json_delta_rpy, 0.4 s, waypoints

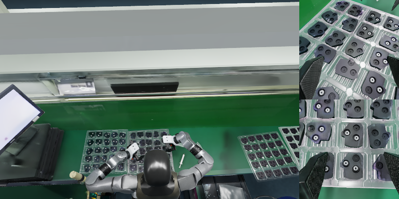R 249 -70 62, -4 63 -78, 100 6 -1, 68. L 221 85 82, 41 -71 -57, -86 -50 1, 81. Camera -128 38 1177, 56 -1 -83, -3 -100 -1

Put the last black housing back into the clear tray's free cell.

{"right": {"position": {"x": 0.4, "y": 1.4, "z": 6.5}, "rotation": {"roll": 1.0, "pitch": 0.1, "yaw": 0.5}, "grip": 0.85}, "left": {"position": {"x": 0.1, "y": 0.0, "z": 0.1}, "grip": 1.00}}
